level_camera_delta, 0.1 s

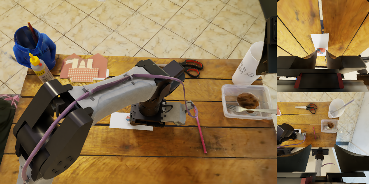R 305 390 265, -1 88 47, 100 1 0, 87. L 1 668 259, -1 100 -2, -11 -2 -99, 33. Camera 698, 1 88 47, 100 -1 0

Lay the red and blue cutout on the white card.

R500500500 L498505500501501501493
